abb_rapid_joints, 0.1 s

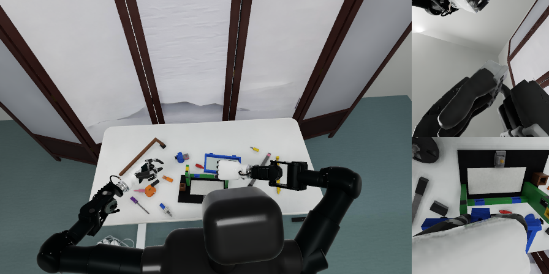R joints 101 -40 -25 105 -118 -13 4, 374 -46 185, 23 10 -97, 9 99 13, 26, tips -18 139 186, -13 180 189, -25 143 149, -46 148 144, -68 151 138. L joints -31 71 -31 -98 8 -16 -15, 393 214 267, 14 -90 41, 94 0 -33, 26, tips 44 118 189, 45 184 194, 49 130 148, 69 134 140, 89 138 129. Camera -104 41 1182, 57 -2 -82, -4 -100 -1
T_ROB_R: MoveAbsJ [100.7,-40.0,-25.2,104.6,-118.0,-12.6,4.2], vmax, fine, tool0;
T_ROB_R: g_MoveTo 25.8;
T_ROB_R: Set_thumb [-18.0,139.3,185.6];
T_ROB_R: Set_index [-13.5,180.5,188.6];
T_ROB_R: Set_middle [-25.0,142.7,149.1];
T_ROB_R: Set_ring [-46.4,147.7,143.6];
T_ROB_R: Set_little [-67.7,150.6,138.1];
T_ROB_L: MoveAbsJ [-30.6,70.6,-31.2,-97.9,7.5,-15.7,-14.6], vmax, fine, tool0;
T_ROB_L: g_MoveTo 25.9;
T_ROB_L: Set_thumb [44.2,117.8,189.1];
T_ROB_L: Set_index [44.8,183.5,194.1];
T_ROB_L: Set_middle [49.3,130.2,148.4];
T_ROB_L: Set_ring [69.3,134.3,140.1];
T_ROB_L: Set_little [89.4,137.9,129.4];

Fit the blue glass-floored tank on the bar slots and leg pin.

T_ROB_R: MoveAbsJ [102.1,-41.8,-24.3,112.4,-117.5,-10.4,0.1], vmax, fine, tool0;
T_ROB_R: g_MoveTo 0.0;
T_ROB_R: Set_index [-13.5,180.3,188.6];
T_ROB_L: g_MoveTo 30.4;
T_ROB_L: Set_thumb [44.2,118.3,189.1];
T_ROB_L: Set_index [44.9,183.1,194.2];
